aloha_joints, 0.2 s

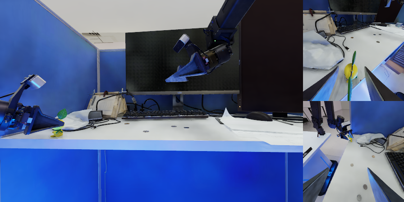R joints 6 124 103 -71 -66 -94, 397 -100 162, -12 89 -43, 99 13 -1, 87. L joints 7 115 15 79 45 16, 337 223 39, 74 -60 -28, -63 -78 0, 55. Camera -30 -33 94, 100 0 0, 0 -100 -1
[0.120, 2.001, 0.264, 1.380, 0.785, 0.281, 0.62, 0.099, 2.159, 1.795, -1.233, -1.160, -1.636, 0.99]

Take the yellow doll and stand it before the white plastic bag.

[0.128, 1.920, 0.253, 1.303, 0.794, 0.286, 0.64, 0.106, 2.153, 1.786, -1.220, -1.159, -1.618, 1.00]
